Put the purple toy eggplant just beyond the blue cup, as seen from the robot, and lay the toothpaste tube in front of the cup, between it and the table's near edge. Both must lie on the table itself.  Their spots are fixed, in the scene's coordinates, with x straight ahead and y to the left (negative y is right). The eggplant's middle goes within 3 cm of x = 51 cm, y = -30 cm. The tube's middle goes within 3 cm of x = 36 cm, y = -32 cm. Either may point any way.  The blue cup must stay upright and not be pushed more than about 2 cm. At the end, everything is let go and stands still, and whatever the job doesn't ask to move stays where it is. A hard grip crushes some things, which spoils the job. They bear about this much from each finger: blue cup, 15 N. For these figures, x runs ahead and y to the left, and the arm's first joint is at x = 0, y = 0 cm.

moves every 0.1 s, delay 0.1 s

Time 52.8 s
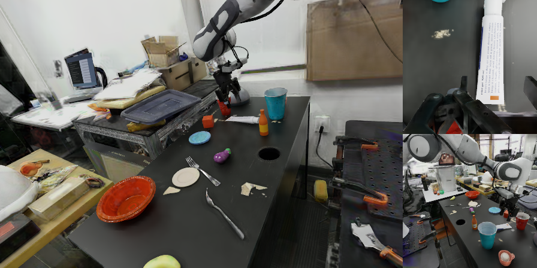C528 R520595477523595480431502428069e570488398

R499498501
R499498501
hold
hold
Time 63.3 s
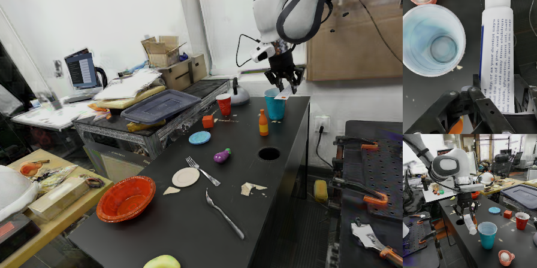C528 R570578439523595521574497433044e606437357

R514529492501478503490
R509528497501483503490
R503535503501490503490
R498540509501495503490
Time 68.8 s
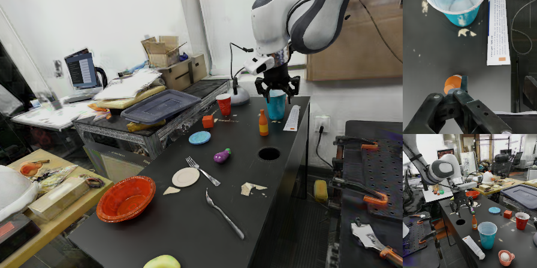C528 R554580427517594531585502447069e604436353

R465502477499505497500
R468503483499504497500
R464507484499504497500
R462511485499505497500
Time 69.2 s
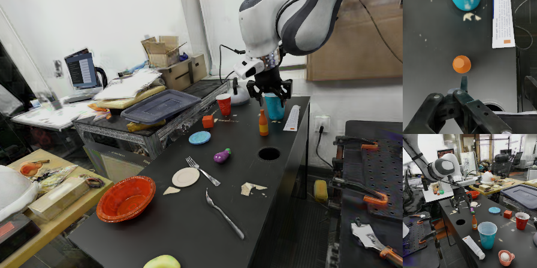C528 R545579421518593531583502445069e601436353

R457514483499505497500
R463513485499504497500
R462515485499504497500
R461517484499505497500
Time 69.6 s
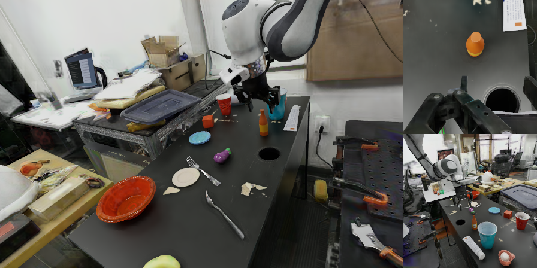C528 R534581416519593532582503443069e595438355

R457518483499505496500
R463517485499505496500
R462519484499505496500
R460521483499505497500
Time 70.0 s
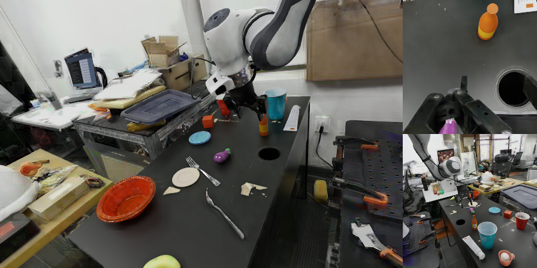C528 R524584412521592533581503441069e588441357

R457523481499505497500
R464521484498505497500
R464523483498505496500
R462525483498505496500
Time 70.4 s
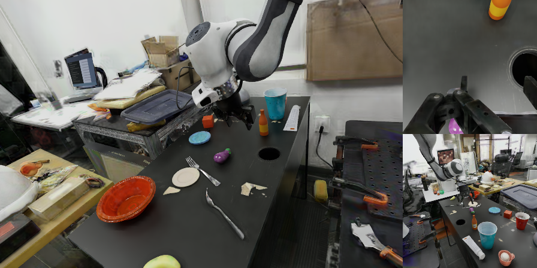C528 R513588408523591534579503439069e580446360

R460527482499505496500
R465525483498505497500
R469524484498504497500
R473522486498504497500
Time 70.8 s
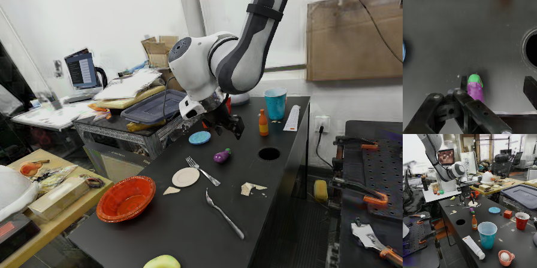C528 R503593404524591534578503437069e572451361

R477519488498504497500
R480517488497503497500
R483516488497503497500
R487514489497503497500
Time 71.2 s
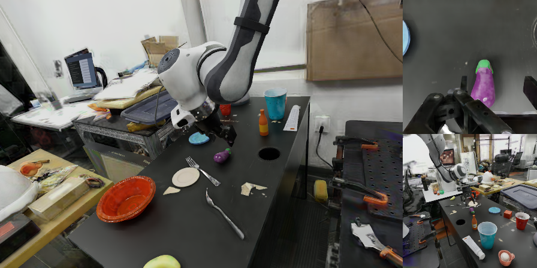C528 R498596403525590535577503437069e567455362

R489513489497503497500
R490512489497503497500
R491512489497503498500
R491512489497503498500
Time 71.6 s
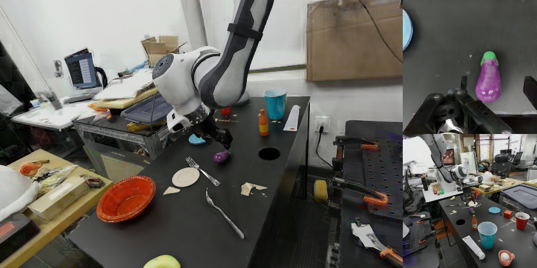C528 R494597402525590535577503436069e565458363

R493510490497503497500
R496509491497503497500
R498508491497503497500
R499508491497503498500
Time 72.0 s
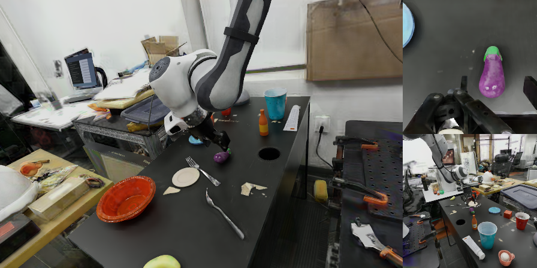C528 R493598401525590535577503436069e563459363

R500507491497502498500
R500507491497502498500
R500506493498502498500
R499505496
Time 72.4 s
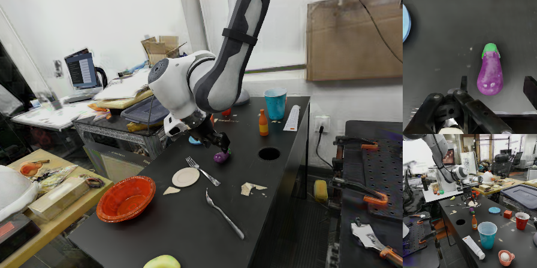C528 R493599399527591533576501435069e563460363

R499503499
hold
hold
R501498501
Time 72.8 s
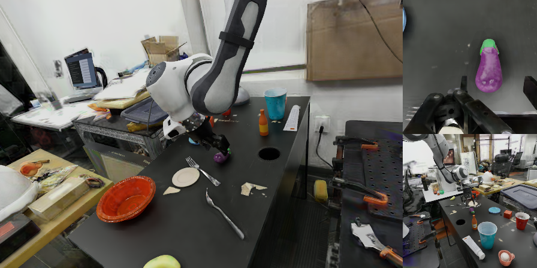C528 R493601399528590532575500434069e562461363

R501498501
R502498501
R502498501
R502498501
R502498501
R501498500
R501498500
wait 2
R502507502
R503515503
R503520505500501500500
R502524505
R500525506
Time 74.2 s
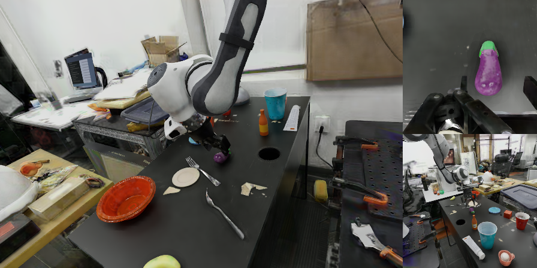C528 R494602400529590531575499433069e561462364

R498524506
R496522507
R494520507
R493519508
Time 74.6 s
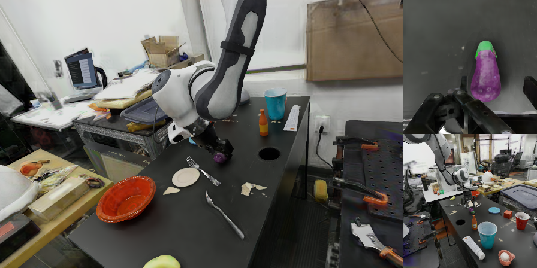C528 R496607400530591530574497433069e560464365

R493519509502501502500
R493516509502501502500
R492514508502500502500
R492512507502500502500
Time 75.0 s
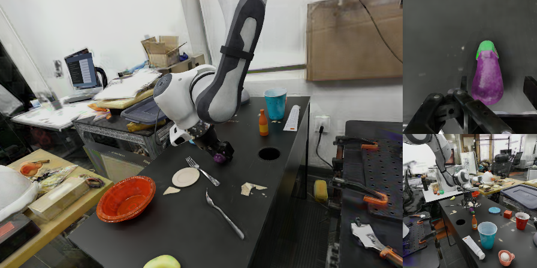C528 R496609400531591529574497433069e559465366

R492510506502500502500
R493510506502500502500
R493510506502500502500
R494509505502500502500
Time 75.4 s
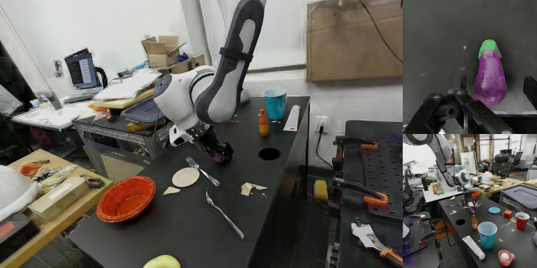C528 R495610401530591529574498433069e559466366

R496507504
R497504502
hold
R499498499
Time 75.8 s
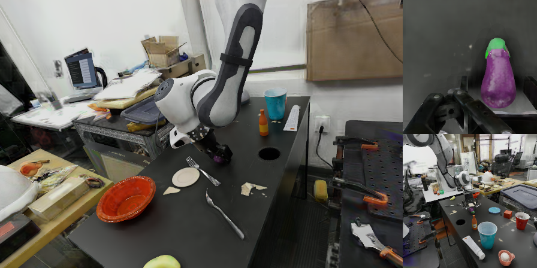C528 R494612402529591530574499432069e558467367

R500497499
R501497499
R502497499
R502498500
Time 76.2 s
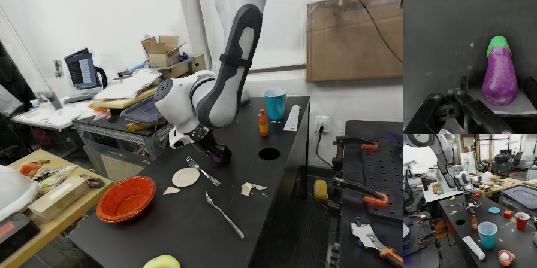C528 R493612402529591531574500433069e557468367

R502498500
R502498500
R502498500
R502498499
R502498499
R502498499500500500460
R502498499500500500460
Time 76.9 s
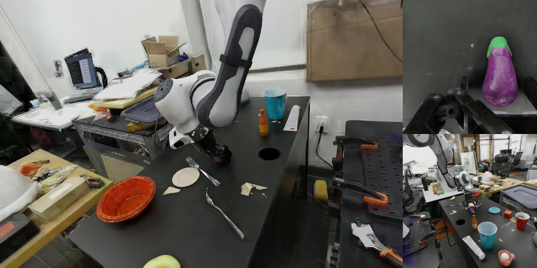C528 R493612402529591531574500433065e557468367

R502498499500500500460
R502498499500500500460
R502499499500500500460
R502499499500500500463
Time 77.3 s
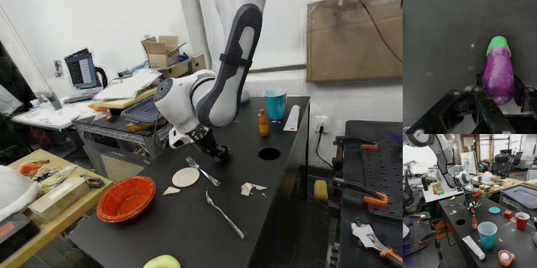C528 R494611402528591531574500433035e557467366

R502500499500500500465
R501500499500500500465
R500500500500500500465
hold
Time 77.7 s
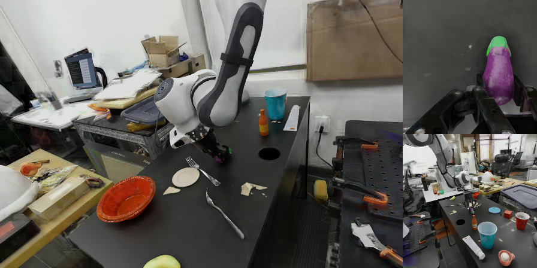C528 R494611402529591531574500433035e558466366

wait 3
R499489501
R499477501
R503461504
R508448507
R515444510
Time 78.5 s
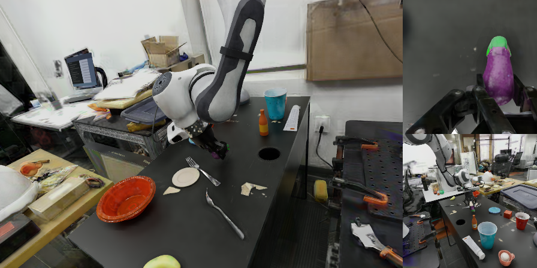C528 R493604404527590533574503432035e561463365

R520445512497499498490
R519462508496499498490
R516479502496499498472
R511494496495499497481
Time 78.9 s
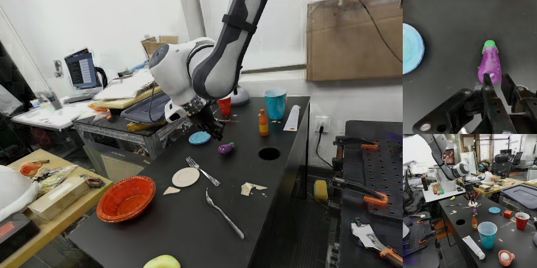C528 R496590409527590535573504432011e567456363

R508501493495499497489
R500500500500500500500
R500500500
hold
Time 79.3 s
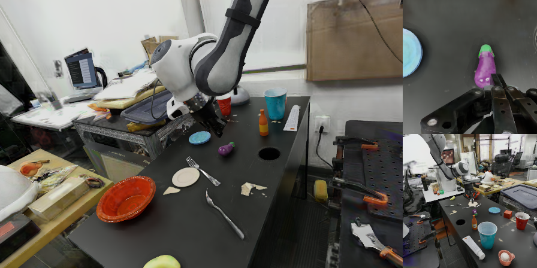C528 R497590408527590534574504432000e569454362

hold
R499499501500500500540
R499499501500500500540
R499499501500500500540
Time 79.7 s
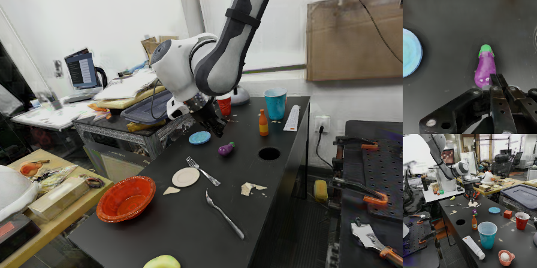C528 R497590408527590534574504432012e569454362

R499499501500500500540
R499499501500500500540
R500500501500500500538
R500500501500500500529
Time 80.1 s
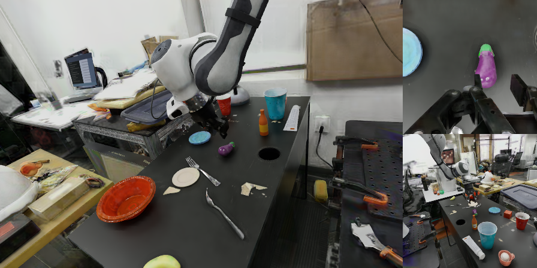C528 R497590408527590534574504432050e569454362

R500500501501500500519
R500500501501500500510
hold
hold
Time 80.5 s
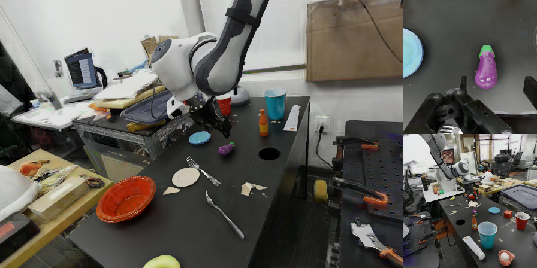C528 R497589408527590535574504433069e569454363

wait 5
R499512502499501499500
R499524505498501499500
R500536507497502498500
R499544509496502499500
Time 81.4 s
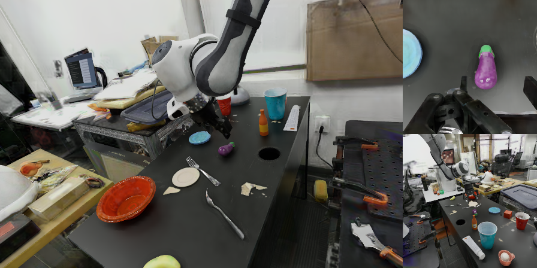C528 R498592408528590534573503432069e568456364

R496545511496502499500
R493538511497501500500
R492532511
R491527510
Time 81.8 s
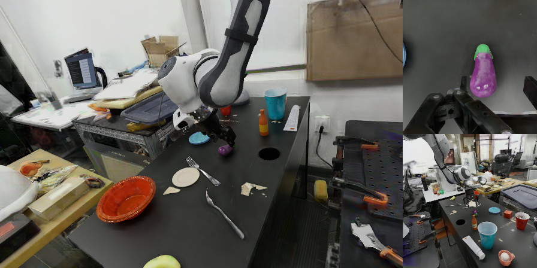C528 R500602409531590531572499431069e564460367

R492523509
R492521508
R492520508
R493519508
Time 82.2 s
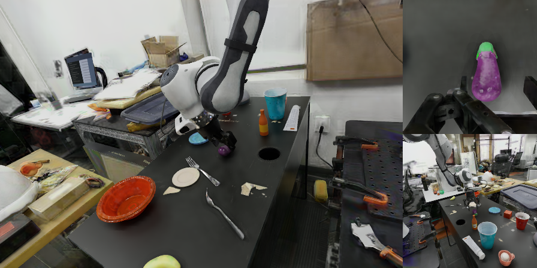C528 R500606410531590531572499431069e562463368

R493519508
R493519508
R493516507
R492513507
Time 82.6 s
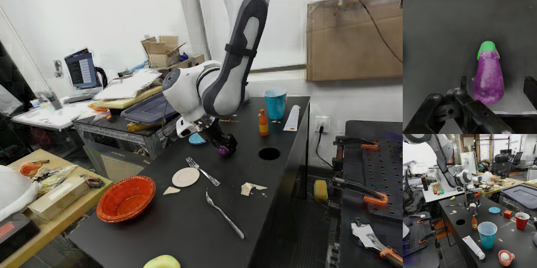C528 R500608410531590530572499431069e561464369

R492511506
R492509506
R492509506
R492509506
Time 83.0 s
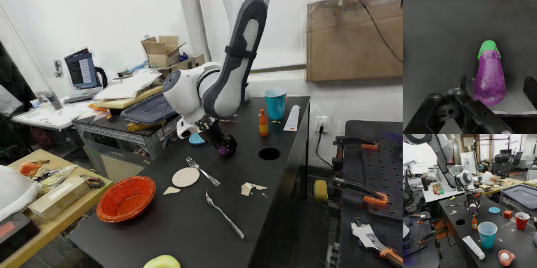C528 R500609411530590530572499431069e561465369

R494508505
R496507504
R497504502
hold
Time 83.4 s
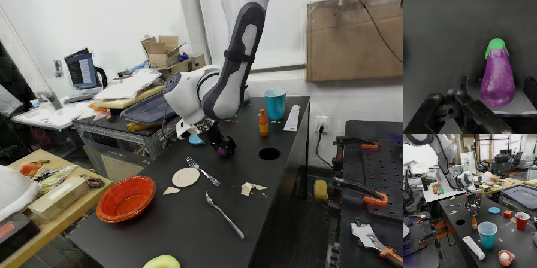C528 R499612412529591530572500430069e560467370

R499498499
R500497499
R501497499
R502497499
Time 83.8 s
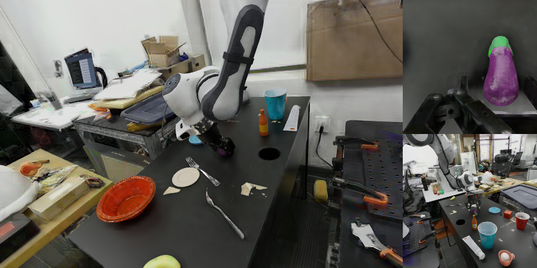C528 R498612412529591530572500431069e559467370

R502498500
R502498500
R502498500
R502498499
R502498499
R502498499
R502498499500500500460
R502498499500500500460
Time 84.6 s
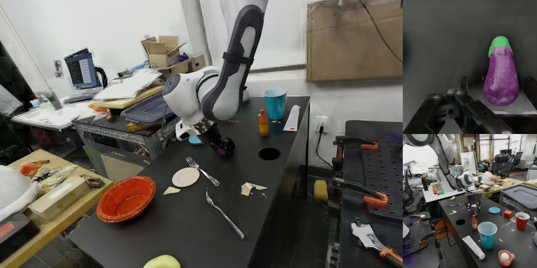C528 R498612412529591531572500431065e559467370

R502498499500500500460
R502498499500500500460
R502498499500500500460
R502499499500500500463
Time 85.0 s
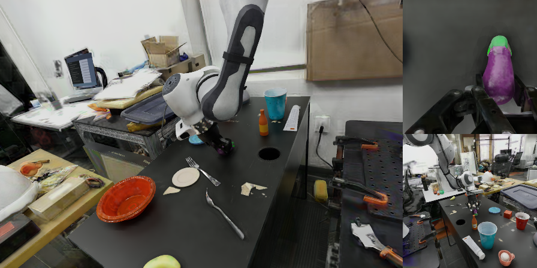C528 R498611412529591531572500431035e559467370

R502499499500500500465
R501500499500500500465
R501500500500500500465
hold
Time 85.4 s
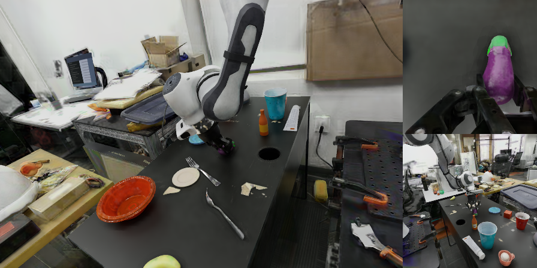C528 R499611412529591531572500431035e560466369

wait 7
R499489500
R499478500
R503463503
R508451506
R515447509
